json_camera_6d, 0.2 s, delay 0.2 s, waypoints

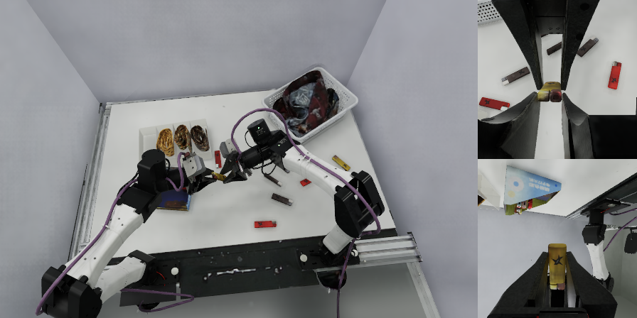R -48 57 874, -88 45 17, 35 85 -39, 23. L -81 52 834, 91 -19 38, 35 84 -41, 23. Camera 987, -2 -48 -87
{"right": {"position": [-0.048, 0.057, 0.874], "rotation": [0.321, 0.284, 0.903, 0.353, 0.849, -0.393], "gripper": 0.023}, "left": {"position": [-0.081, 0.052, 0.834], "rotation": [0.244, -0.503, -0.829, 0.347, 0.844, -0.409], "gripper": 0.023}}

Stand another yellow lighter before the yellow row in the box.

{"right": {"position": [-0.048, 0.057, 0.874], "rotation": [0.323, 0.284, 0.903, 0.352, 0.849, -0.393], "gripper": 0.041}, "left": {"position": [-0.081, 0.052, 0.834], "rotation": [0.247, -0.501, -0.829, 0.359, 0.842, -0.402], "gripper": 0.012}}
